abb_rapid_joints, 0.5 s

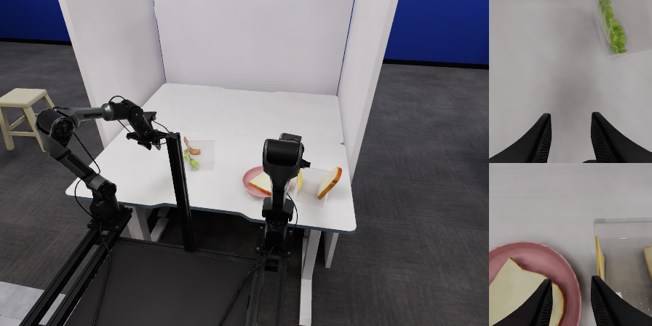R joints 0 67 -22 -56 5 61, 292 -326 154, 73 -7 -68, -13 -99 -4, 31. L joints -23 69 -45 9 48 -34, 251 216 196, 40 -5 -92, 5 -100 8, 32. Camera -754 -336 912, 79 14 -59, 18 -98 0
T_ROB_R: MoveAbsJ [-0.1,66.9,-21.5,-55.8,5.0,60.8], vmax, fine, tool0;
T_ROB_R: g_MoveTo 31.1;
T_ROB_L: MoveAbsJ [-23.4,68.9,-45.1,9.0,48.5,-34.2], vmax, fine, tool0;
T_ROB_L: g_MoveTo 32.2;

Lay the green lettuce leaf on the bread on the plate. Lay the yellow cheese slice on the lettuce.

T_ROB_R: MoveAbsJ [6.4,83.1,-44.0,-32.9,36.9,34.8], vmax, fine, tool0;
T_ROB_R: g_MoveTo 29.8;
T_ROB_L: MoveAbsJ [-25.7,86.7,-53.9,12.6,40.6,-47.7], vmax, fine, tool0;
T_ROB_L: g_MoveTo 32.0;
